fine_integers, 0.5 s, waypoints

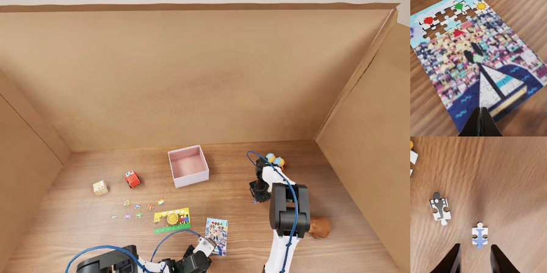R 362 -303 32, -1 1 -100, -96 -29 1, 25. L 151 -41 16, 51 -51 -69, -71 -70 -1, 2. Camera -47 -32 909, 70 -3 -72, -6 -100 -1
36244,-30262,3182,-25211,18706,264,2477,15131,-4140,1552,24375,-10201,10503,221

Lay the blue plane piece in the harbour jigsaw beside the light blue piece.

35765,-30207,1158,-25367,18659,433,2576,15029,-4061,1372,24570,-10353,10319,259
